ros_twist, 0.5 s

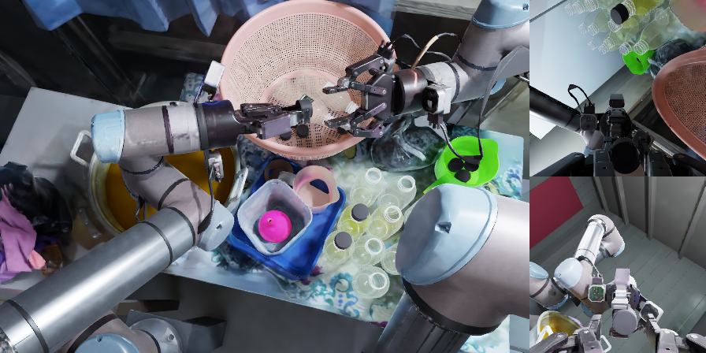R 500 -21 360, -44 87 20, 69 19 70, 52. L 479 28 362, 40 -88 -27, 56 47 -69, 32. Camera 190 -30 928, 29 16 -95, 19 -98 -10

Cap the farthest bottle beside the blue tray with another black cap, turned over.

right_twist: {linear: {x: -0.012, y: 0.023, z: 0.006}, angular: {x: -0.01, y: -0.01, z: 0.00}}
right_gripper: {position: 0.052}
left_twist: {linear: {x: 0.001, y: 0.001, z: -0.003}, angular: {x: 0.00, y: 0.00, z: 0.00}}
left_gripper: {position: 0.000}
